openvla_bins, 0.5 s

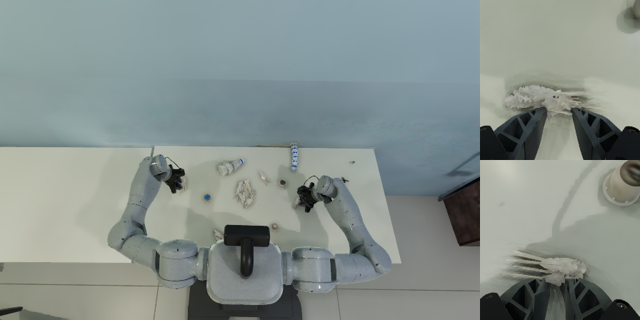R 302 208 1387, -32 36 88, 30 -84 45, 14. L -301 125 1424, 27 39 88, 23 86 -46, 25. Camera 1334, 1 -47 -88

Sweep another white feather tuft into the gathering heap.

115 124 130 129 118 117 46 147 124 130 127 147 163 82
